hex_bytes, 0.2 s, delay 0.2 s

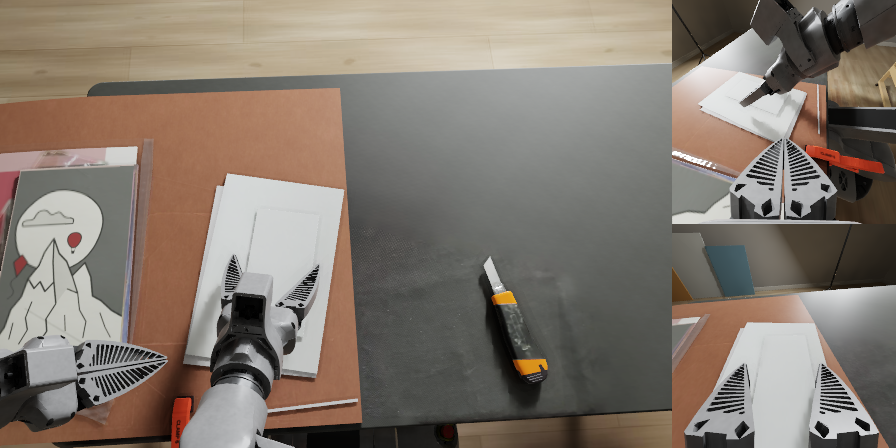R -81 753 177, 7 68 73, 99 1 -11, 119. L -235 708 33, 62 76 18, 29 0 -96, 0. Base. Camera 785, 2 95 31, 100 -2 0

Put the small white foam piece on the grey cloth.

7E2804822800800800025800800800800800800FFF800800800
